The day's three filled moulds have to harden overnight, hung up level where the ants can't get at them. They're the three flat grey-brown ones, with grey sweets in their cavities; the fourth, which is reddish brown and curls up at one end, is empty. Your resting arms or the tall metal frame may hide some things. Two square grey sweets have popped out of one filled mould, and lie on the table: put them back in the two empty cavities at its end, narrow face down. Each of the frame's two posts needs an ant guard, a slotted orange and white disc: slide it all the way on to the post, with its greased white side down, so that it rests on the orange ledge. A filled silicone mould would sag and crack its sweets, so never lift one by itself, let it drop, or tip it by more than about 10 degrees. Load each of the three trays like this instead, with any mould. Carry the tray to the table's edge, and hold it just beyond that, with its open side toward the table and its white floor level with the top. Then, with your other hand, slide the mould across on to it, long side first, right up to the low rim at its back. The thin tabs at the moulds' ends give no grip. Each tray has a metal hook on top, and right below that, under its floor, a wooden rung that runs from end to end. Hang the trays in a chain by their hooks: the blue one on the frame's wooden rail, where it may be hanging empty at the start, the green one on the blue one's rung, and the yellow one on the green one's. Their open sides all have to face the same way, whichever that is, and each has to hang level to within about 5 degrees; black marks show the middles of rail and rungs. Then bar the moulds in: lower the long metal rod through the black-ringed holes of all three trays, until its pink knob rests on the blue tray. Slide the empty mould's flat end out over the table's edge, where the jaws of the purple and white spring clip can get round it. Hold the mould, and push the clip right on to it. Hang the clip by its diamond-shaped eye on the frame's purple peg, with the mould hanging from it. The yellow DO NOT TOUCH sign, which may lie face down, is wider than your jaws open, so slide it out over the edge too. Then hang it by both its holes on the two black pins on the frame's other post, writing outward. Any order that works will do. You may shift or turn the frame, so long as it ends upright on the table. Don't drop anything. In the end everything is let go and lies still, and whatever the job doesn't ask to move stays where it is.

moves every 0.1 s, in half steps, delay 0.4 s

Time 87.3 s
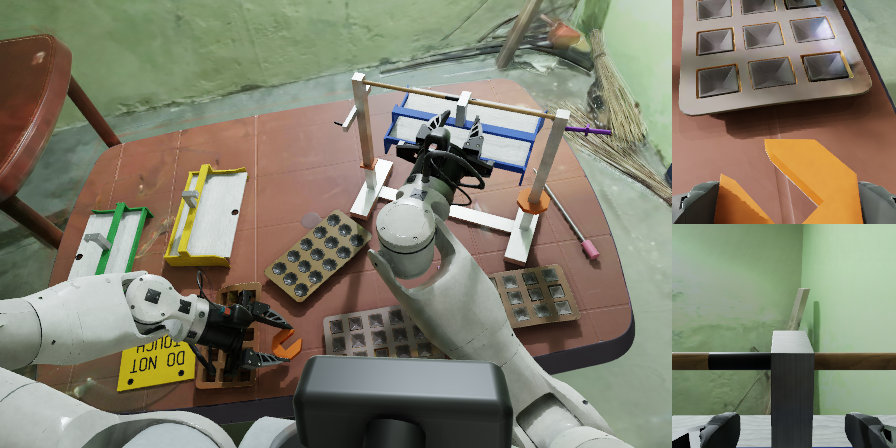C555 R531641394541502591591499459045e547670278 L449703324574567494492500400054e382595285

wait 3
R500498502500500502460
R500498502500500502460
R498498500500500500469
R498500500500500500486
R498500500500500500486
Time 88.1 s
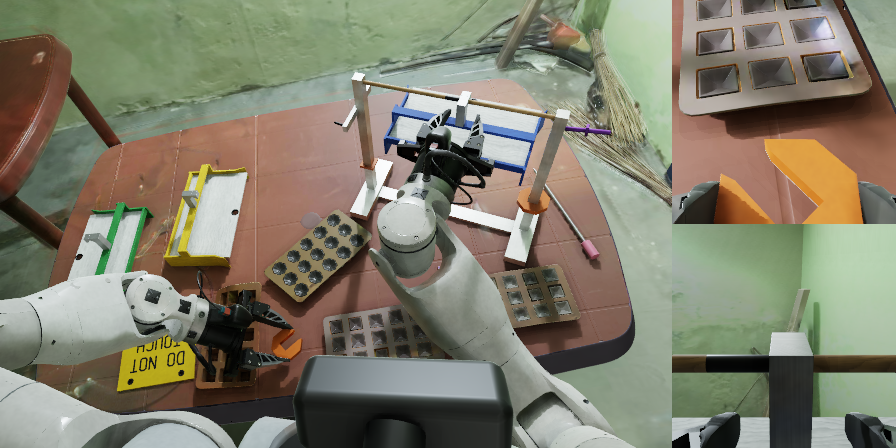C555 R532641395541502591591499459038e547670278 L449703324574567494492500400054e382595285

R498500500500500500486
R498488500
R498476500
R500472498
R496482489
R493492483
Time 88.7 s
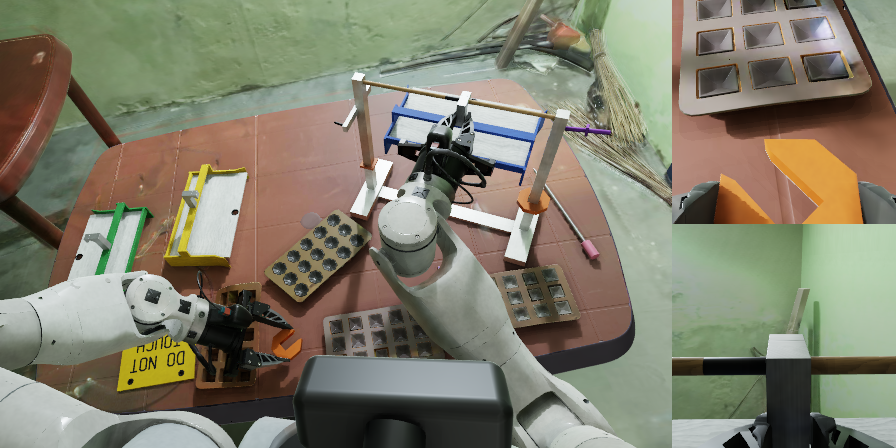C555 R532640395541502591591499459014e547670278 L449703324574567494492500400054e382595285

R488496480
R488496480
R489498482
R491498483
